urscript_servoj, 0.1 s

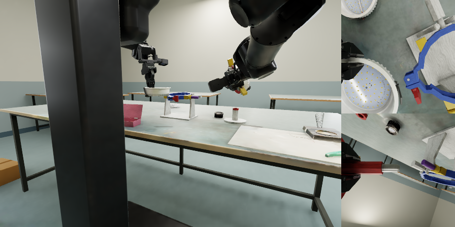R joints 36 -43 -8 -111 74 -16 -12, 407 -293 214, 87 46 -16, -3 37 93, 22. L joints 103 133 81 -105 146 53 55, 336 116 188, -7 -16 -98, -44 -88 17, 8. Camera -479 -451 212, 87 47 -18, 47 -88 0
servoj([0.6306, -0.7589, -0.1440, -1.9446, 1.3002, -0.2731, -0.2127]) # right
rq_move(204) # right
servoj([1.7975, 2.3249, 1.4203, -1.8334, 2.5523, 0.9191, 0.9672]) # left
rq_move(236) # left

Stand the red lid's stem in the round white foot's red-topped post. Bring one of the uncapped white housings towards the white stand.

servoj([0.5835, -0.7395, -0.1204, -1.9372, 1.4465, -0.1858, -0.2068]) # right
rq_move(255) # right
servoj([1.8263, 2.3623, 1.4132, -1.8832, 2.5966, 0.7933, 1.0304]) # left
rq_move(255) # left
